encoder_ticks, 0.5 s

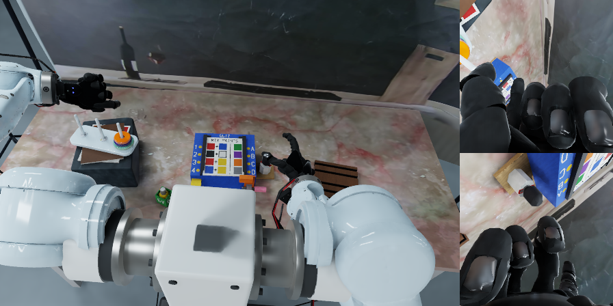R joints -112 -66 77 -117 -29 21 -8, 418 -141 168, 48 83 -28, -80 55 24, 96, tips -82 -77 182, -60 -208 194, -7 -127 124, 12 -123 117, 18 -112 91. L joints 60 -22 -65 -75 118 -36 71, 485 349 280, 33 -23 -92, 27 -91 32, 33, tips -13 126 212, 6 157 201, 4 121 123, 13 120 110, 28 119 94. Camera -191 -32 915, 64 2 -77, 7 -100 3
770,1298,2927,720,1716,2292,1959,96,-82,-77,182,-60,-208,194,-7,-127,124,12,-123,117,18,-112,91,2728,1794,1308,1195,3389,1639,2861,33,-13,126,212,6,157,201,4,121,123,13,120,110,28,119,94

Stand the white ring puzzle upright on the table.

770,1298,2927,720,1716,2292,1959,96,-82,-77,182,-60,-208,194,-7,-127,124,12,-123,117,18,-112,91,2723,1833,1387,1247,3549,1966,2937,32,-13,126,212,6,157,201,4,121,123,13,120,110,28,119,94
